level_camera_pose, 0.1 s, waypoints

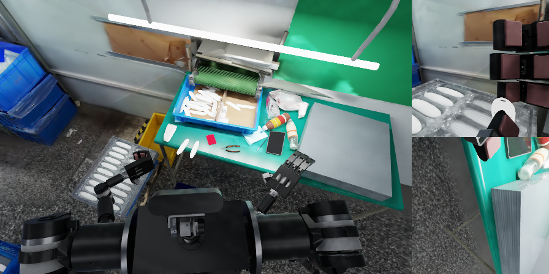R 423 1151 458, -4 36 93, 100 -1 5, 117, tips -37 84 167, 69 211 227, 66 239 202, 66 258 170. L -428 1327 634, 21 91 35, -37 41 -83, 0, tips -13 -101 156, -30 -115 135, -29 -111 92, -29 -130 68. Camera 1259, 0 86 52, 100 0 0
R606788364496536593600499505117t500500500i500500500m500500500r500500500 L393832408521591535463541417000t500500500i500500500m500500500r500500500

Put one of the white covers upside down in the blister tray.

L392834405521591535463540416000m502500500r501500500
